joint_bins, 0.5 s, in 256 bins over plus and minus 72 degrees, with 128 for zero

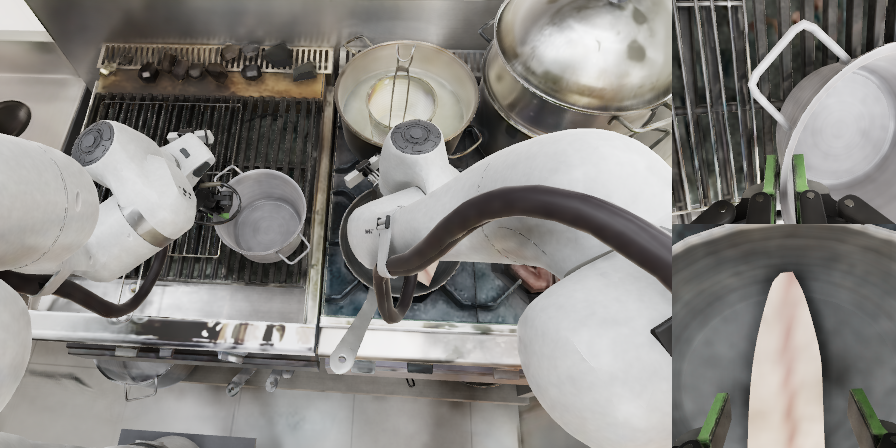R joints 31 20 -3 -134 3 154 -18, 460 -71 57, 0 0 -100, 71 -71 0, 78. L joints -2 5 -2 -150 -40 163 35, 473 276 110, 20 -20 -96, 0 -98 20, 9. Camera 71 -7 928, 43 6 -90, 7 -100 -3

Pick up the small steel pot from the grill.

129 120 127 128 127 120 129 230 128 128 128 128 128 128 128 1
